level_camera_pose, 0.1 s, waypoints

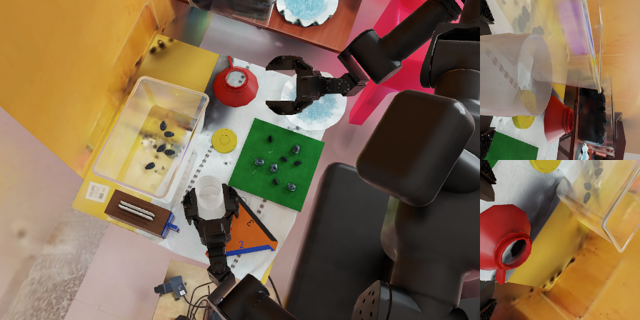R 64 1218 609, -86 46 22, -1 -46 89, 82. L -85 1277 339, -15 21 97, 99 0 15, 71. Camera 1317, 0 95 31, 100 0 0
R516804402414546522499454589082 L479819335485521597599500515071

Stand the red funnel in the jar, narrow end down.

R515807406411538524513470595082 L478819335485521597599500515029
